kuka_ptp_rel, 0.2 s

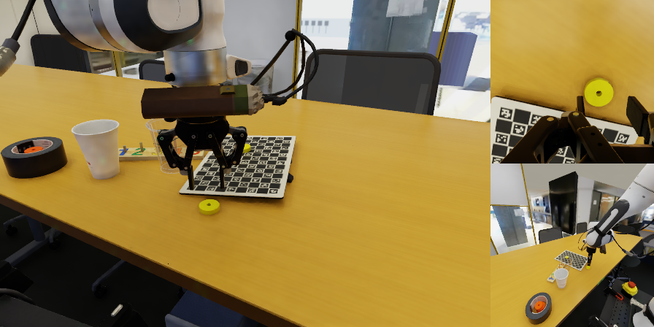R joints -3 0 -14 -150 -2 151 -40, 418 -127 58, 0 -1 -100, -41 91 -1, 48. Camera -6 -369 332, 83 34 -44, 37 -93 -1

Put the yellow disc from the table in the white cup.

PTP_REL {A1 -0.10, A2 -0.21, A3 0.11, A4 0.00, A5 -0.18, A6 -0.20, A7 0.16}
GRIP(47.3)
